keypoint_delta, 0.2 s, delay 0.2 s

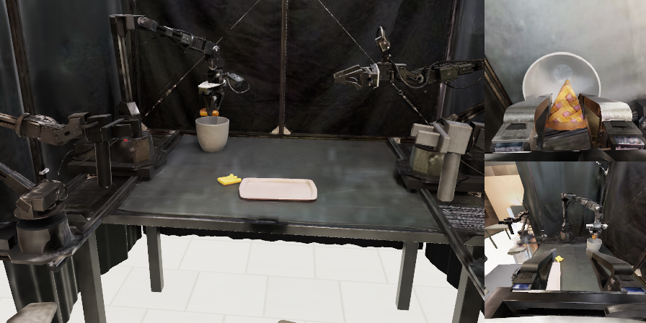R 281 215 1322, -99 1 16, 16 3 99, 63. L -108 387 1602, -1 100 1, -43 0 -90, 35. Camera 532, 0 34 94, 100 0 0

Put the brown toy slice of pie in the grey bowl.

R500500500 L501558499516499532486499469
